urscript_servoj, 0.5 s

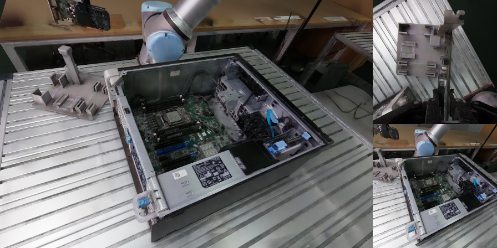R joints -12 -130 124 -84 -90 -161, 90 -240 281, 0 1 -100, -86 51 0, 15. Camera 718 -260 499, -55 37 -75, 42 90 14
servoj([-0.2019, -2.2692, 2.1708, -1.4596, -1.5675, -2.8016])
rq_move(212)

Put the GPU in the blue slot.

servoj([0.5443, -2.0897, 2.0419, -1.4945, -1.5600, -2.3112])
rq_move(255)
